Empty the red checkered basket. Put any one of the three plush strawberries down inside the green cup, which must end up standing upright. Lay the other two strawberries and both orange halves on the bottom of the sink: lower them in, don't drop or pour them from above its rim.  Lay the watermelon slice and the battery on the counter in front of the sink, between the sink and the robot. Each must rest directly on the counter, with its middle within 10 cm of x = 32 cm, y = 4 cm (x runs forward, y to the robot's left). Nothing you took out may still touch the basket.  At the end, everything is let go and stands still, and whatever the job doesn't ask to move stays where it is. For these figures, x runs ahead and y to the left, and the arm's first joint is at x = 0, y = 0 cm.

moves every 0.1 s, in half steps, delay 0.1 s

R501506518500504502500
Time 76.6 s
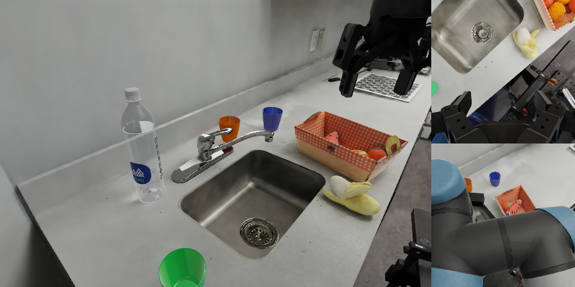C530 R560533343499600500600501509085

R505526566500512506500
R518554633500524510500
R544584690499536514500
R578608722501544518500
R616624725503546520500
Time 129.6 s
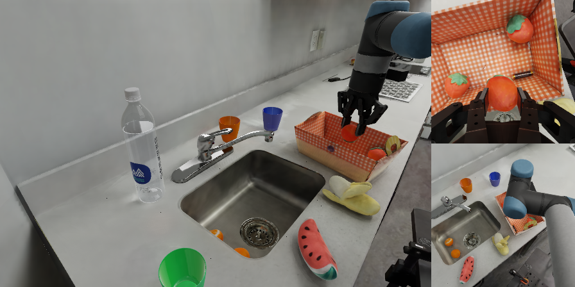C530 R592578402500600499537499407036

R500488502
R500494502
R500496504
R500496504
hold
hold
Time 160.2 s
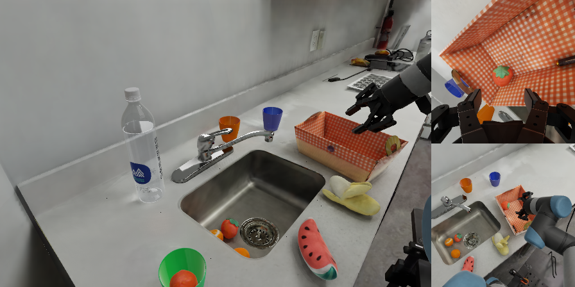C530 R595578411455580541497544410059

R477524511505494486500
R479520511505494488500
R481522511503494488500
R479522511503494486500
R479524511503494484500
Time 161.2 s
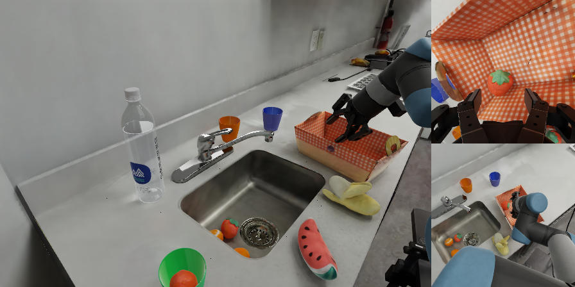C530 R586588416468585541515548413059

R483526513505496488500
R483522513502496490500
R485522513502498494500
R487524515
R489528516
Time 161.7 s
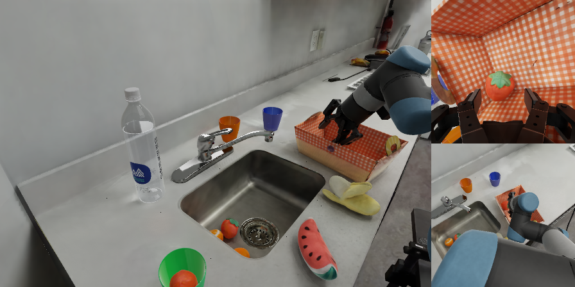C530 R583592418473587542521548415059

R489528516
R489528516
R489528516
R489522514
R491518512
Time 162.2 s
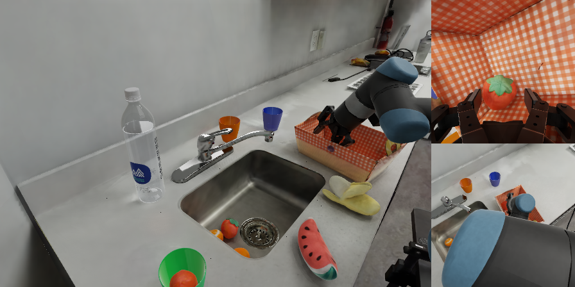C530 R580599421473586542521548415059

R494516510
R494516510
R494514508
R494510508
R496510506
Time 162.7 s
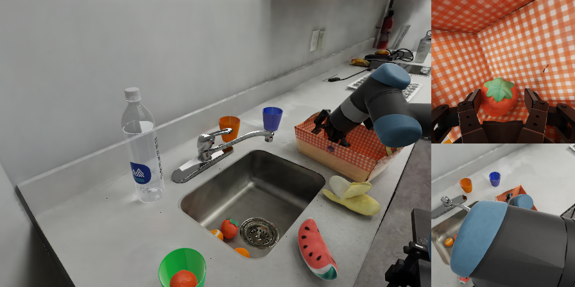C530 R579603423473586542521548415059

R498506504500500500460
R498502502500500500460
R498500502500500500460
R498498502498500498460
R498500500498500498460
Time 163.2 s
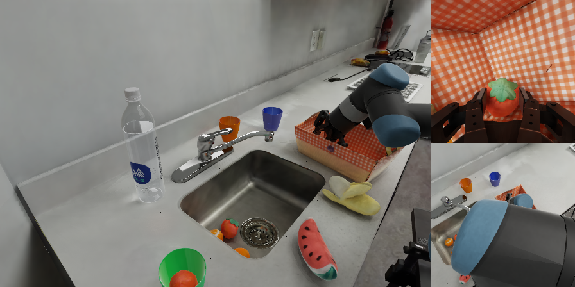C530 R579602424473586543521549415042

R498500502498500500460
hold
hold
hold
hold
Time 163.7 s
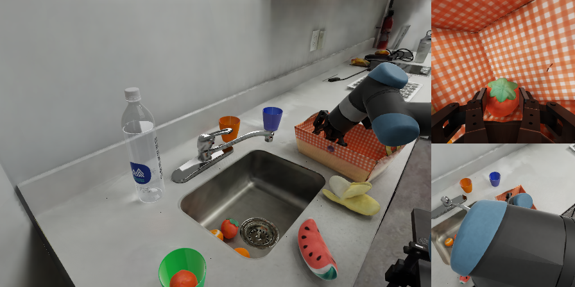C530 R579603424473587542521548415042

R504488496
R506478490
R509470486
R509470486
R509468486
R509468486
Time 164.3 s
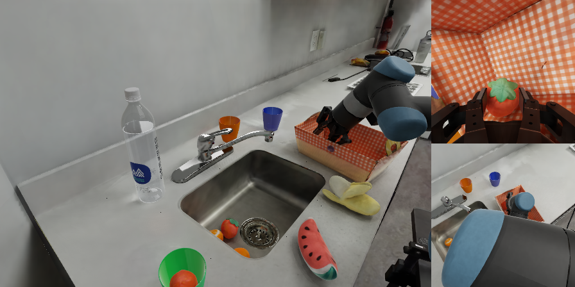C530 R580598422473587542521548415042

R509468486
R511468486
R509468486
R507466488
R507466488
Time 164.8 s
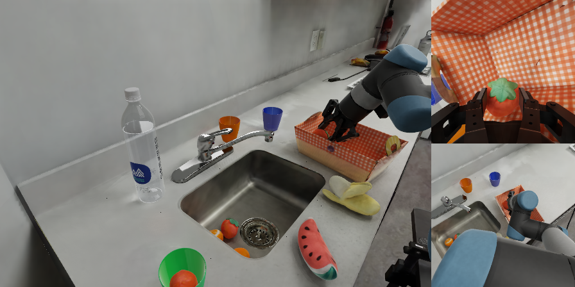C530 R582591419473587542521548415041

R506466490
R506466490
R504474492
R504472494
R504470496
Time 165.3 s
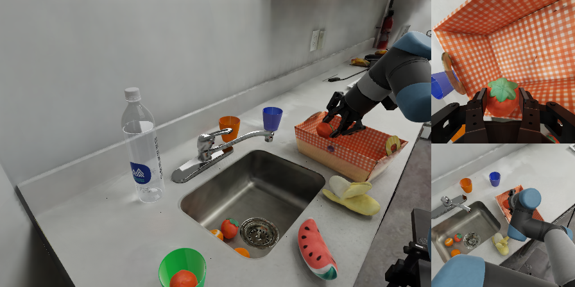C530 R583585417473587541521547414041

R504464494
R504464494
R504462496
R504468498
R504480500
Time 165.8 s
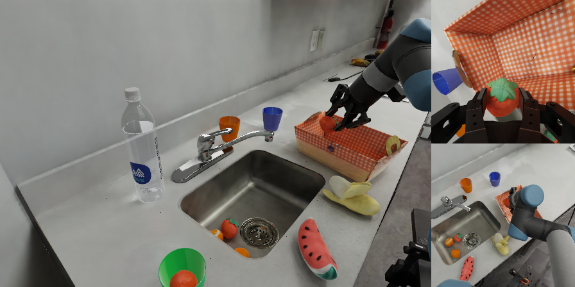C530 R584578415473587541521547414041

R502490500
R500494502
R500494502
R500496502
R500496502
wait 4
R479496477
R430488419
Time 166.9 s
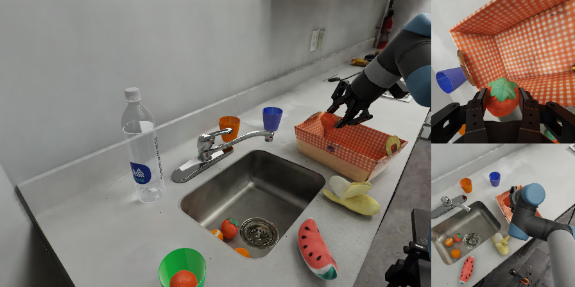C530 R584576415473587542521548415041

R379484344500500498490
R361488294
R385498295
R429506349
R469506427
